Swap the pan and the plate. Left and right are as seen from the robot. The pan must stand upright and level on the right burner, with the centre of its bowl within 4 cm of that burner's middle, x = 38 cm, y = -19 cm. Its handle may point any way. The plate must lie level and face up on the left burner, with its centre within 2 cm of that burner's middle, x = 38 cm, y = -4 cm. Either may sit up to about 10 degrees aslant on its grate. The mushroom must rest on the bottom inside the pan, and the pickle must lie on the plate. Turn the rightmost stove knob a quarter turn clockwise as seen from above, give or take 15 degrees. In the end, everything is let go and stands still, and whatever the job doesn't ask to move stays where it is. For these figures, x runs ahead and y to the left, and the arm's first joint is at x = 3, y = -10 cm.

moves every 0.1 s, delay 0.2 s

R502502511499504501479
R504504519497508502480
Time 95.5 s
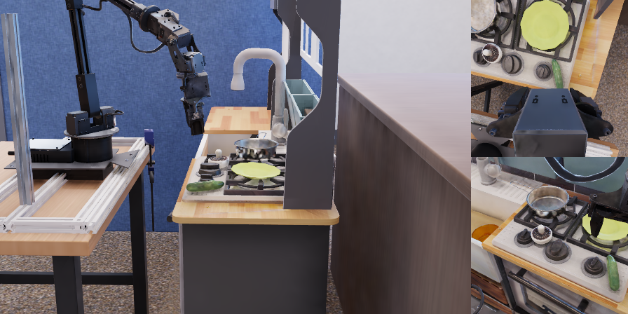C515 R483558508515598511481492598056

R509508539497511504489
R513510552497515505500
R518511562496516506500
R521511564496516506500
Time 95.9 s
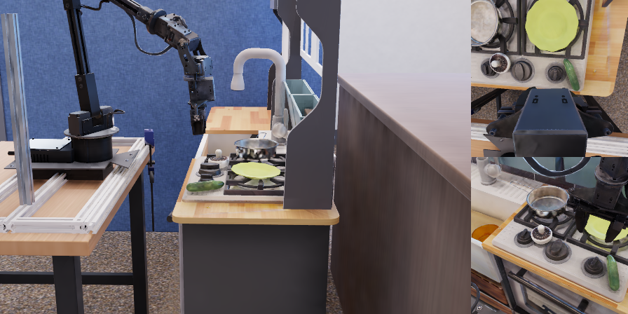C515 R484561519509599508501492600036

R519513556497512505500
R514516545498510505500
R506522526498505504500
R501527511
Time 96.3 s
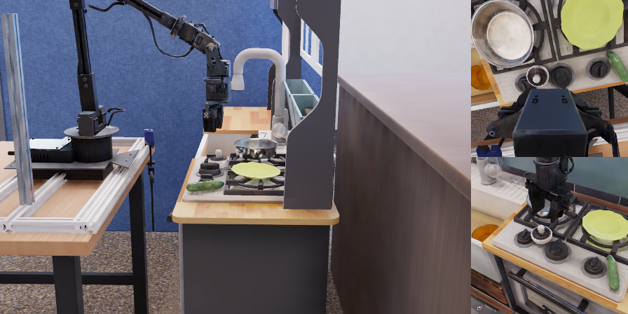C515 R489565540501600502524498597036

R499518502
R500507499
R503500498
R503500497
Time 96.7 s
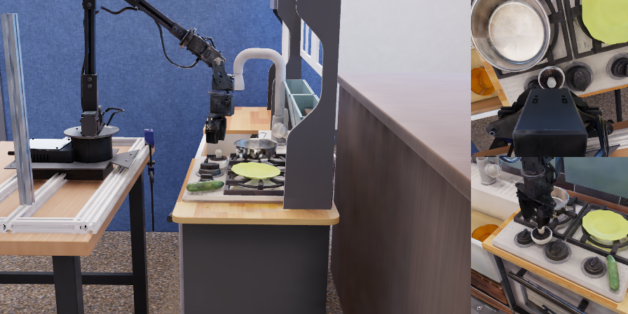C515 R490573548497600500529501596036

R503500498
R503500498
R503500498
R503500497
R503500497
R503500498
R503500498
R503500498
R503500497
R503500498
R502500498
R502500498
R501500498
R502500498
R502500498
R502500498
R502500498
R502500498
R502500498
R502500498
R502500498
R502508496
R504515495
R502519495
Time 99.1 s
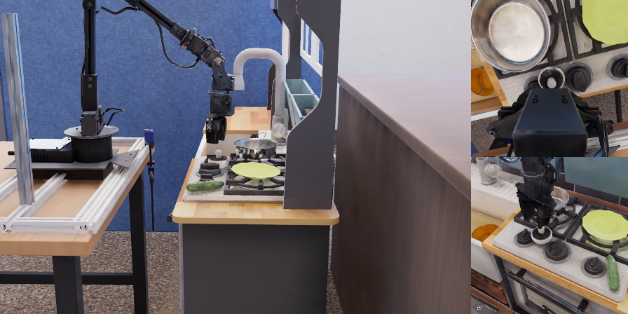C515 R491573548498600500528500596036

R501519496
R501511496500500501463
R500505497500500501463
R501501497500500500477
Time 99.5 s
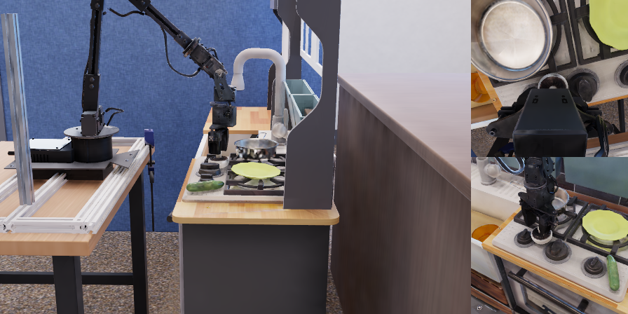C515 R491579548498600500528501596029

R501500498500500500487
R501500498500500500487
R501501497500500500487
R504483498500500498490
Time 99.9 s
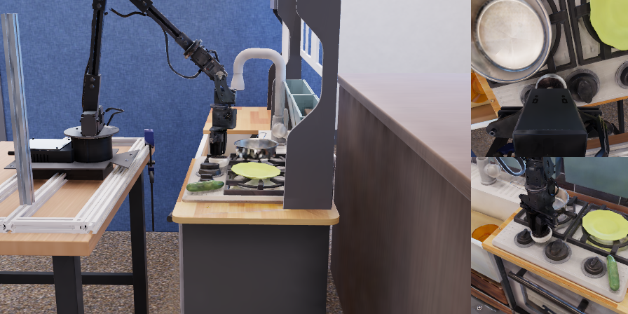C515 R491580547497600500528501596013

R507465498500500496490
R506460498500500496490
R506461498500500496490
R501481498500500499490
R499497498500500500490
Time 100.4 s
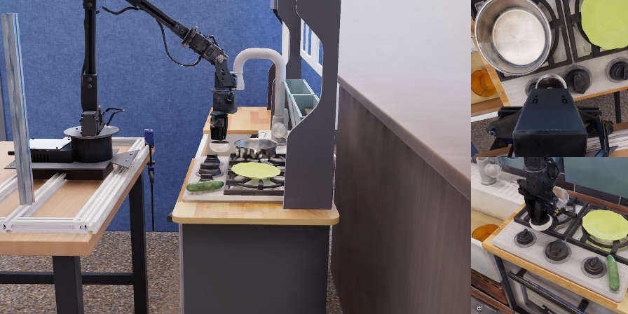C515 R492570547497600500528501596013

R499503497
R501501497
R501500498
R500499498
R501499497
R500500498
R501500498
R501500498
R501499498
R501499498
R501499498
R500499497
R500500498
R501500498
R501500497
R501499498
R501499497
R501499497
R501499498
R501499498
R501499498
R501500498
R501500498
R501500498
R501499498
R506493500500506499490
R512487502500512499490
R520490504500526499490
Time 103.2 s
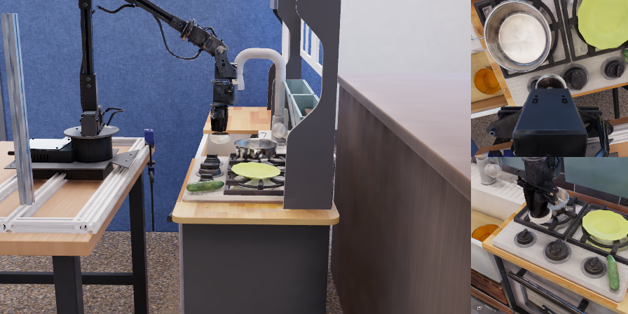C515 R492567547498600500529501596013

R526496506500536499490
R528501506500538500490
R528501507500538500490
R528501507500538500490
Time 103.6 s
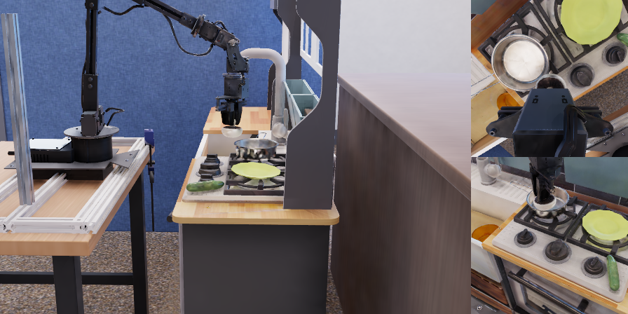C515 R500563549499600501566500575013

R527501507500538500490
R524504506500535500490
R521506506500532500490
R511520503499517501490
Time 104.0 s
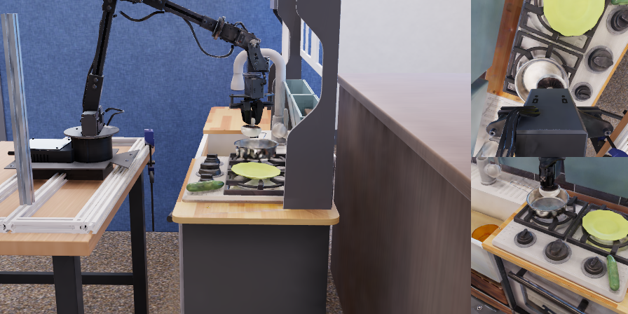C515 R510564551500600501594500533013

R504531501499503502490
R501528500
R499520499
R501506499500500499514
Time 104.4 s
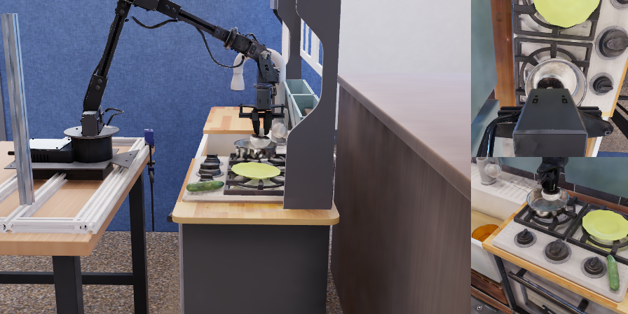C515 R515571553498600500600502505013

R502499499500500498513
R502497500500500498510
R502498499
hold
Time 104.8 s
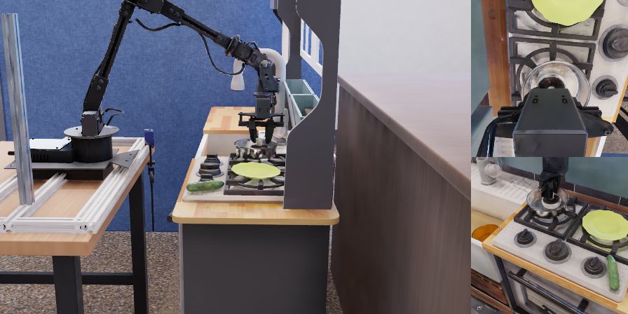C515 R515574553498600500600502505025

hold
R502488500
R503477500500500498500
R492481504500509495506
R481489507499518492506
R472499510498523490500
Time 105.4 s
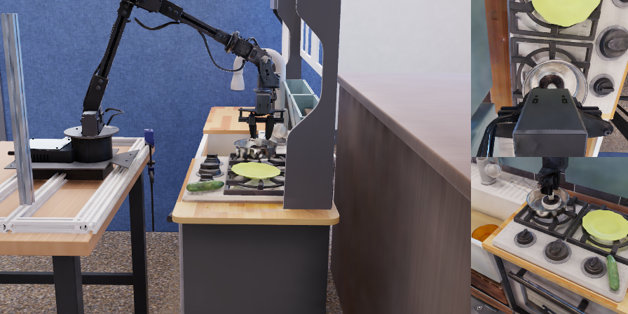C515 R515571553499600500600501502026

R470503513498526489500
R476502511499520491500
R483501509499512494500
R493499504499505496500
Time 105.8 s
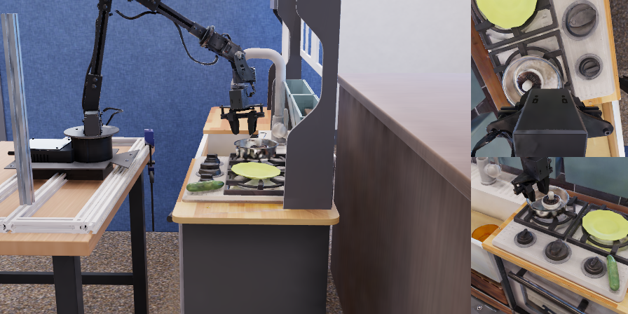C515 R505570557511599495594488467030

R497499502
hold
hold
hold
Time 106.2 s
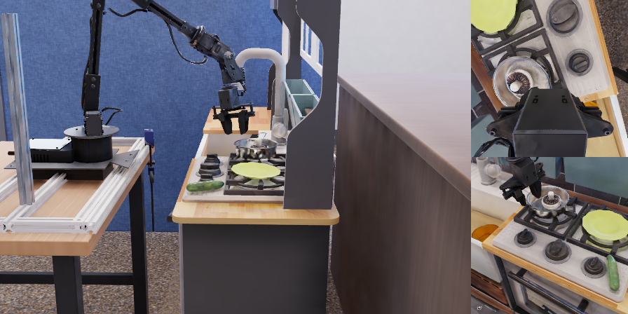C515 R502571558514599493591484461030

R501507498500501500500
R502516497500501501500
R502520496
R501521496
R501519497
R501517496
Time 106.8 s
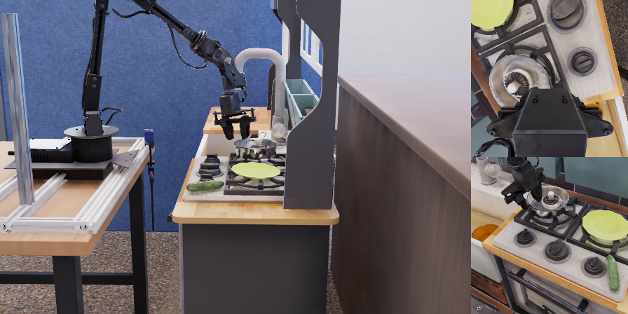C515 R503574559516599494591483461030

R501511496500502501469
R500505497500502501469
R500502498500501501482
R499503498500500502493
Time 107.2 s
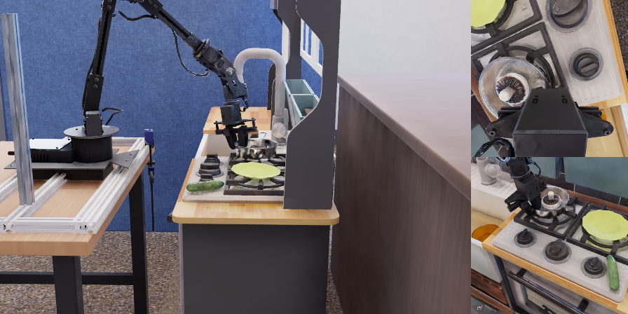C515 R503579558515599493590483461012

R502491499500500500493
R504479501501499498493
R503476500
R504475500
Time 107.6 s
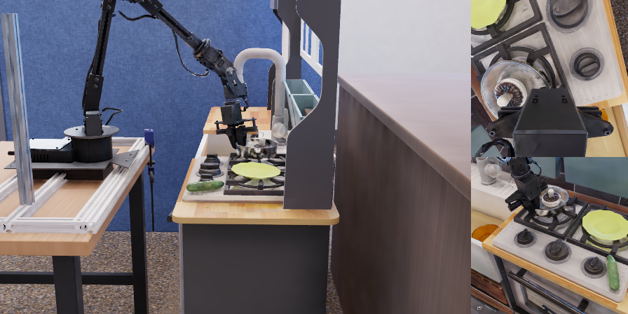C515 R503578558515599493591484461007

R501489499500501500493
R499501499500501501493
R499503498
R499502499
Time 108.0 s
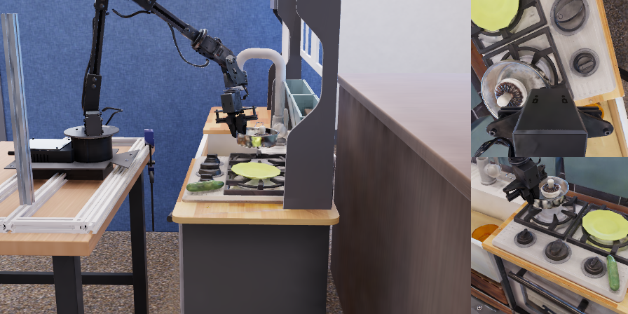C515 R503573558515599493591483462007

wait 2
R499494492500496501493
R498488486500492501493
R498491467501483499493
R499495451501475498493
R497498438501473499493
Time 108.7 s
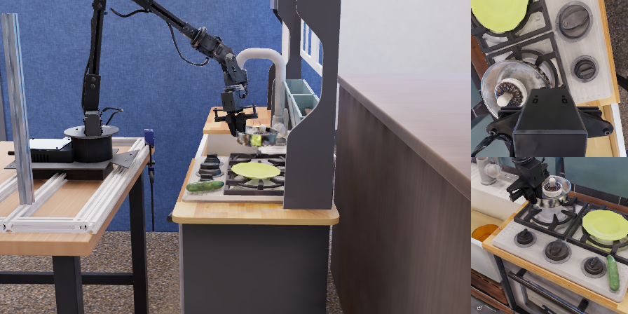C515 R503571555514599495595485473007

R496499435501471499493
R497499433501472499493
R500499432501472499493
R499500432501471499493
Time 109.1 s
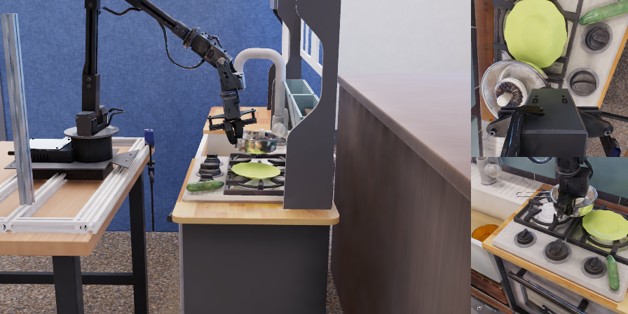C515 R501571533515599504597485521007

R497502432501471499493
R494502432501471500493
R494502434501471500493
R494502434500471500493
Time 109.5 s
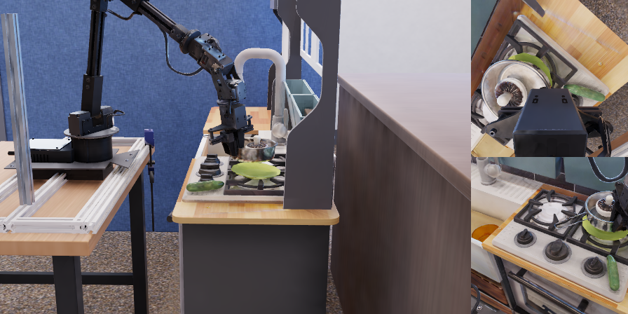C515 R500570508512599512575483564007

R493503435500471501493
R494507449500477501493
R494513462500484501493
R495524482502492501493
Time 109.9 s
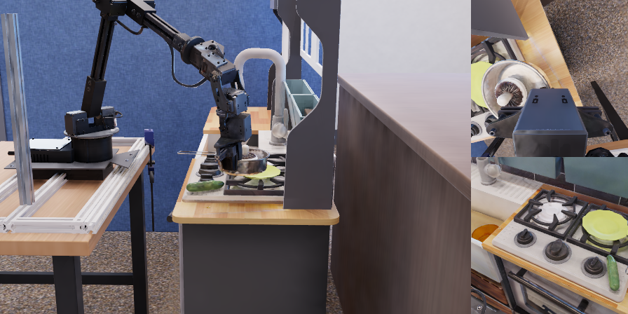C515 R499570484507598516540482590007

R497535494
R498535499
R497530500
R498521500
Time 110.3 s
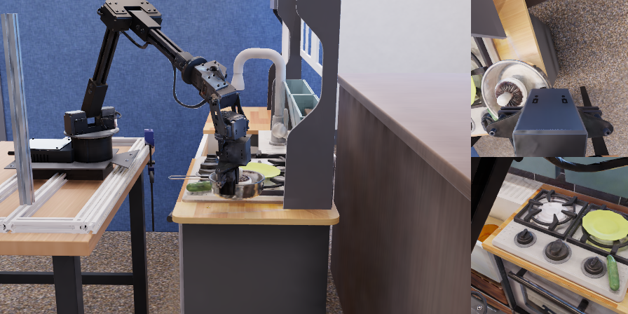C515 R498578477504598517530483594007

R498515500
R500505499501500499517
R500499498501500499517
R500500498500500499513
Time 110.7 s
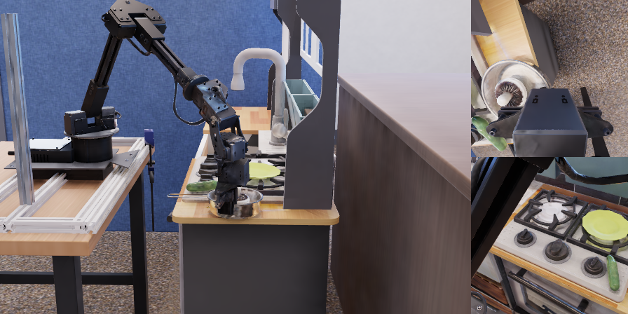C515 R498586477503598517529483594009

hold
hold
hold
hold
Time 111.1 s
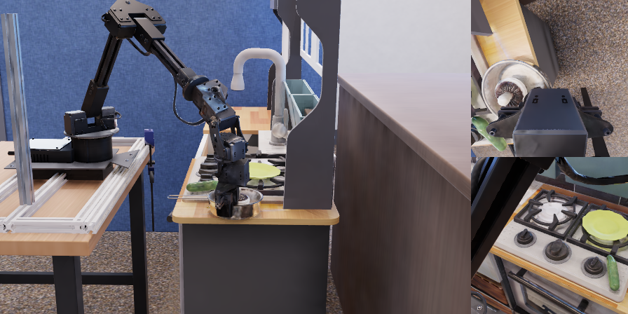C515 R498587477503598517529482594023

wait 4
R500486497
R500471493498501500500
R501459497
R503451502498500499500
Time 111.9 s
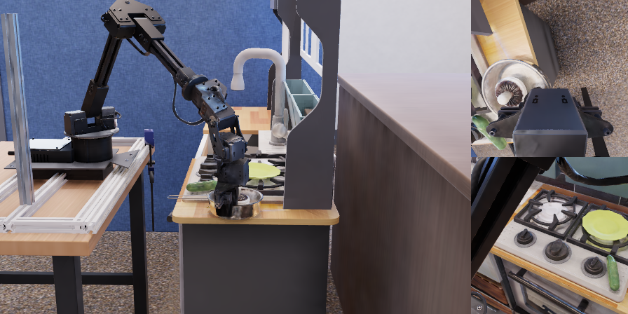C515 R498585476503598518529481594023

R504467524489492499493
R505487546479486500493
R509495567475481501500
R513493575473478500500
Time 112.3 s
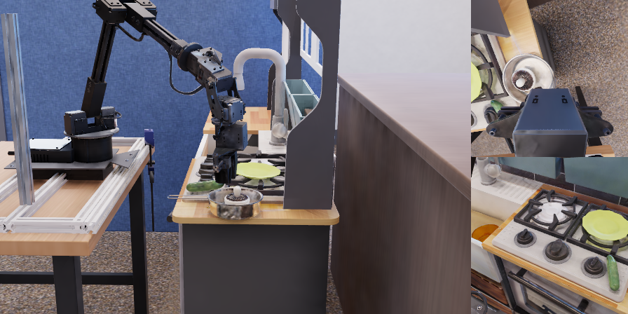C515 R497572479504600508526491596019

R512492575473478500500
R513492575473477499500
R512496573473477500500
R511500573473478503500
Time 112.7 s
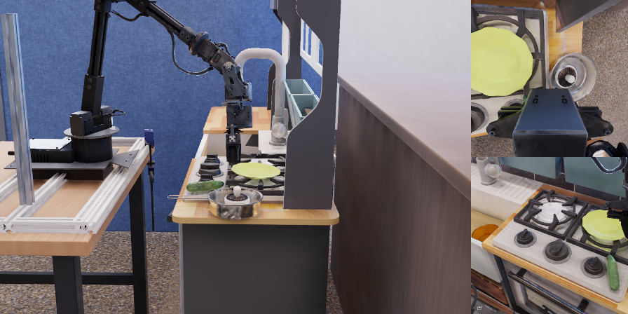C515 R500571502503597475505525597017

R508503558478481503500
R507507544483484501500
R503515522490492501500
R503522508497497501500
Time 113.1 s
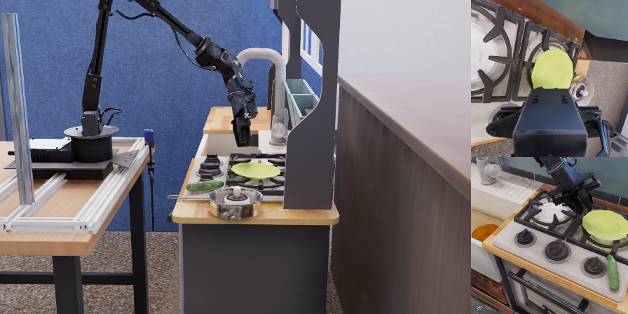C515 R506570529518580443479560577017

R501515501
R499506500
hold
hold
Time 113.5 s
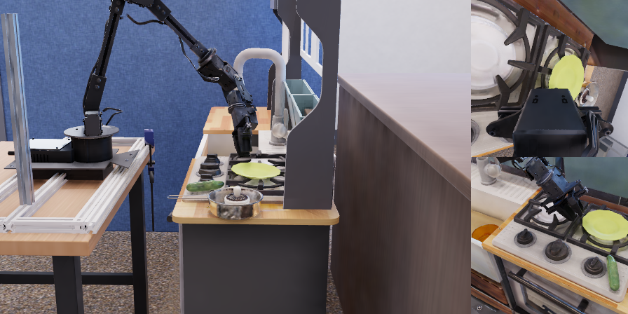C515 R506575532518577439475563573017

hold
hold
hold
hold
R502505495
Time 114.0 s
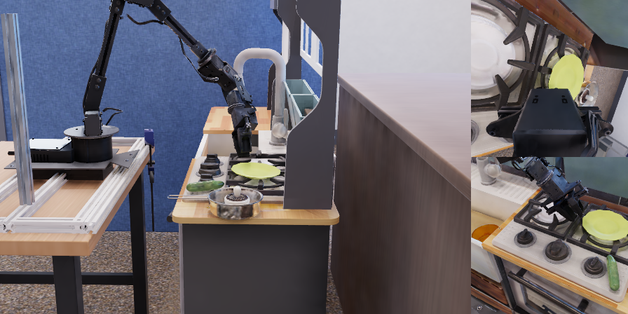C515 R506575532518577439475564573017

R503511490
R503515489
R502515486
R503510488
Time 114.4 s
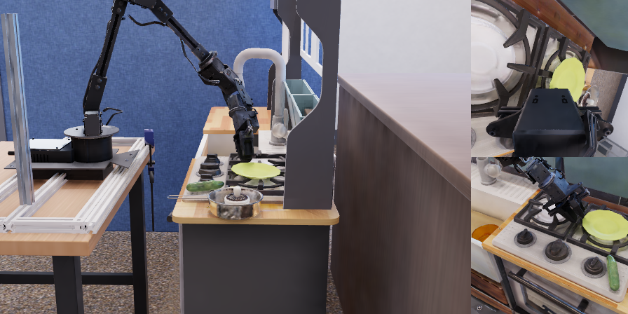C515 R507577531520577439475564572017

R503506490
R503505492500501500492
R502506494500500499492
R500506496500501500486
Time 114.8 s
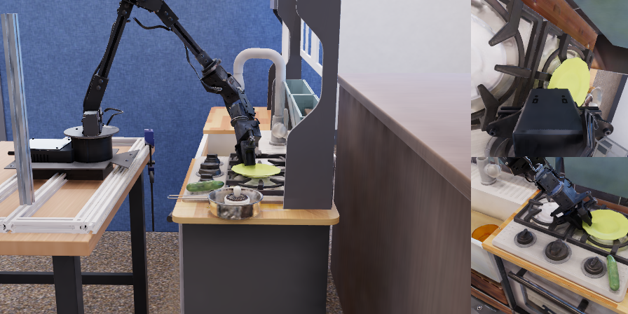C515 R508581527519577439475564572015

R500505499500500501488
R499504498501500501489
R499505498501500502490
R499505499501501501490
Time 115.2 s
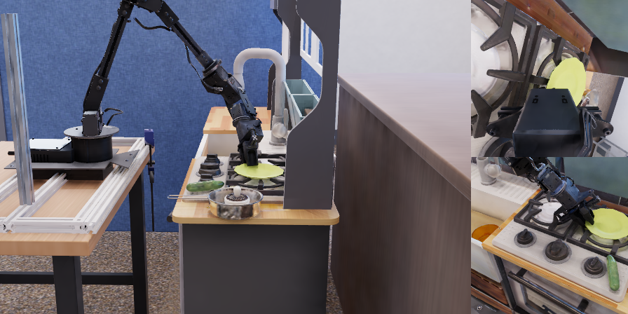C515 R510581526522575438476566571011

R499495499495501499490
R500485498490500497490
R499479498489495497490
R499476499491491497492
R499478499495489498494
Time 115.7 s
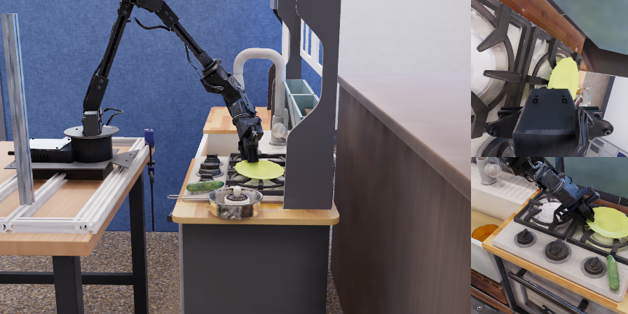C515 R510578525524570433476572565007

R500480498498488499500
R502486500499492499500
R503494501500499498500
R502498502
